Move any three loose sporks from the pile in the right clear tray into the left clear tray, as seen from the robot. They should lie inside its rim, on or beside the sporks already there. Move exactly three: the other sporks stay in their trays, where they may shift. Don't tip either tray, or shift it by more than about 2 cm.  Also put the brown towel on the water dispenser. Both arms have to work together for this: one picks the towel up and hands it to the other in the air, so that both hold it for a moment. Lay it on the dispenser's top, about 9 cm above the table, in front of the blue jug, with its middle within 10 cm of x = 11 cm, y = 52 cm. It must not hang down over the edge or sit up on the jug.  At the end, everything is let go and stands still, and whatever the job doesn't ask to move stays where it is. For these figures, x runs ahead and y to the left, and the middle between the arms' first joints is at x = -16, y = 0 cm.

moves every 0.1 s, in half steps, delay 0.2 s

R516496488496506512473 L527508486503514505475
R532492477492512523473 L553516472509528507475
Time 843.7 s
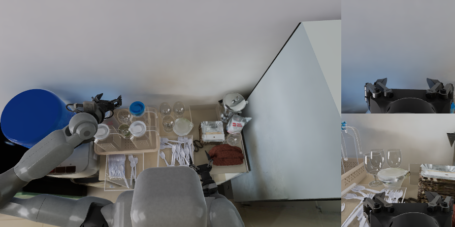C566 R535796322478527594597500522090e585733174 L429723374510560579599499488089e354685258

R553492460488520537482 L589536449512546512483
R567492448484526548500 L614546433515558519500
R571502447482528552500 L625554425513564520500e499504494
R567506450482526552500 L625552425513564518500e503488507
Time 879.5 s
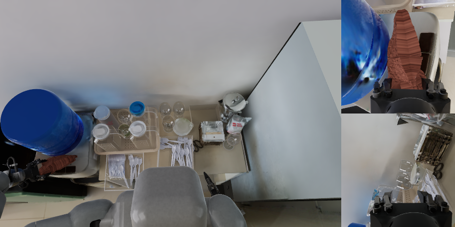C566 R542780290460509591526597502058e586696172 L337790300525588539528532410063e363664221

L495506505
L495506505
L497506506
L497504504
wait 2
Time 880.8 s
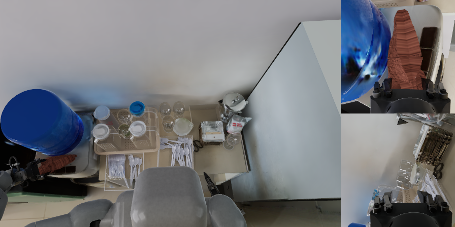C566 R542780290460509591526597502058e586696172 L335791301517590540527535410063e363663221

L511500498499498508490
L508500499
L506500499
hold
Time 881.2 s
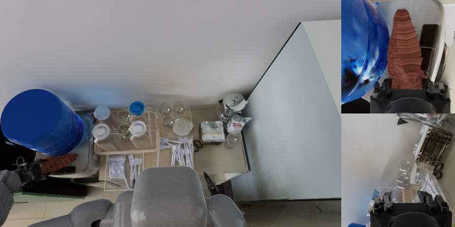C566 R542780290460509591526597502058e586696172 L336791301507591540526537411062e366659219

hold
hold
hold
hold
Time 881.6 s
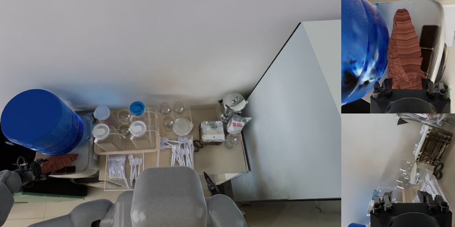C566 R542780290460509591526597502058e586696172 L336791301507591540526537411062e366659219

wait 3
L496498497502500500526
L494496497506500501526
L492496497508500501520
L493496493508502499506
L495488491
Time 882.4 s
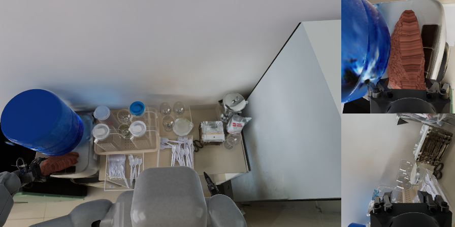C566 R542780290460509591526597502058e586696172 L335790300506590543525540412083e367659218

L492480487
L495464481
L498454475
L495438469496498499500
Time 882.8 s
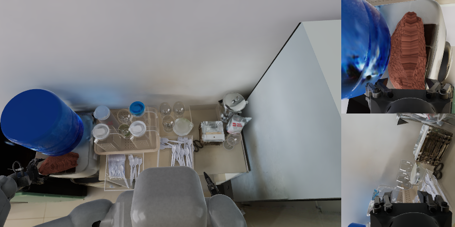C566 R542780290460509591526597502058e586696172 L335787298507589545524542413086e369657216

L494428463494498499500
L492438472
L495456481498500502500
L502478490
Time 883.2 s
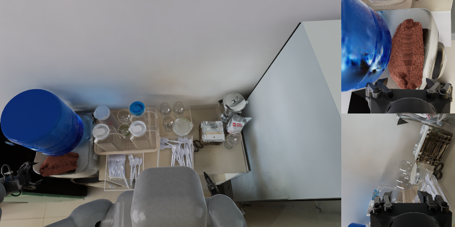C566 R542780290460509591526597502058e586696172 L334774291507590543525540412086e377649213

L502492500
L504500503
hold
hold
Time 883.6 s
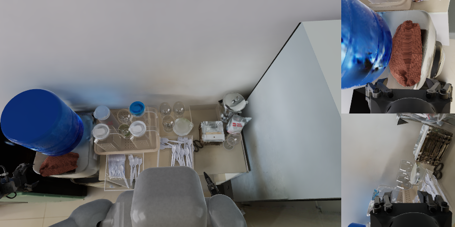C566 R542780290460509591526597502058e586696172 L333770289506591542525539411086e380646212

hold
hold
hold
hold
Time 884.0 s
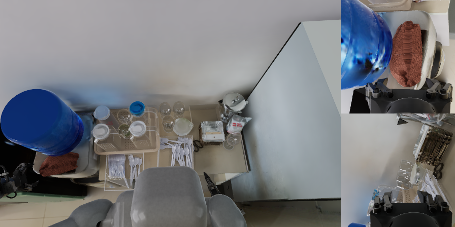C566 R542780290460509591526597502058e586696172 L333770289507591542525539411086e380646212

hold
hold
hold
hold
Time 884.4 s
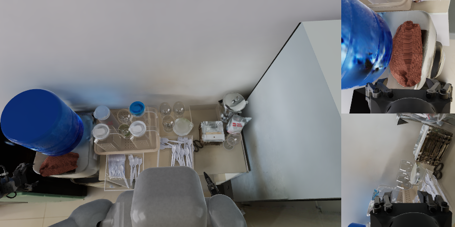C566 R542780290460509591526597502058e586696172 L333770289507591542525539411086e380646212

hold
hold
hold
hold
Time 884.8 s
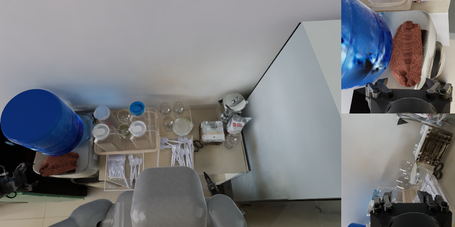C566 R542780290460509591526597502058e586696172 L333770289507591542525539411086e380646212

done
